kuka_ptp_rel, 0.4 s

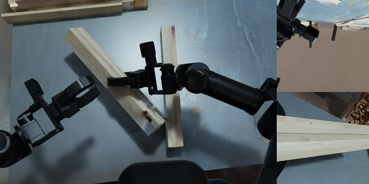R joints -56 -37 73 -100 -113 29 -17, 456 82 109, 27 79 -55, 41 -61 -68, 66. L joints 98 89 76 -133 156 14 -19, 387 114 298, 50 -87 0, 0 0 100, 94. Camera 145 28 1012, 26 -3 -96, -12 -99 0

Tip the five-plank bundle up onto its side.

R: PTP_REL {A1 12.30, A2 -7.07, A3 -6.70, A4 -9.85, A5 -5.11, A6 -12.07, A7 0.18}
R: GRIP(24.0)
L: GRIP(94.0)
